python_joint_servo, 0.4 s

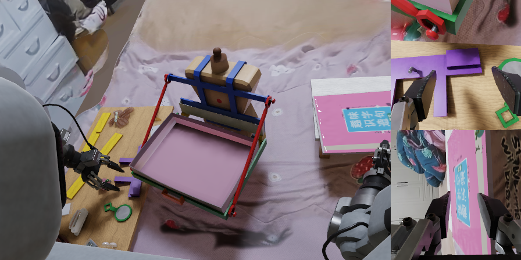R joints -132 -44 34 115 -111 23 -79, 519 -432 170, 91 -30 -28, -28 4 -96, 34. L joints 121 25 -51 -89 -55 -11 48, 418 308 108, 8 -55 -83, -99 -13 0, 61. Camera 1 -193 860, 61 29 -74, 19 -96 -22
right.servo_j([-2.310, -0.764, 0.588, 2.001, -1.946, 0.406, -1.378])
right.gripper.move(0.034)
left.servo_j([2.120, 0.441, -0.893, -1.560, -0.955, -0.195, 0.834])
left.gripper.move(0.061)

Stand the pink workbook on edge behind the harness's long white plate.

right.servo_j([-2.495, -0.693, 0.724, 1.930, -2.007, 0.420, -1.475])
